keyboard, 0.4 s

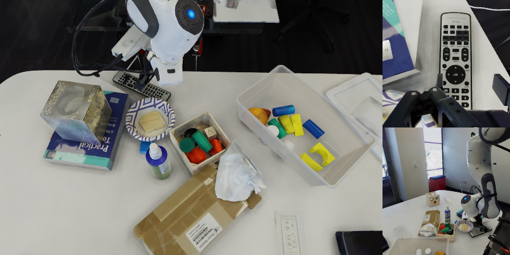R -151 635 493, -45 87 22, 45 1 89, 66. Camera 687, 0 89 45, 100 0 0

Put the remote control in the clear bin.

> a6 f11 w3 x1
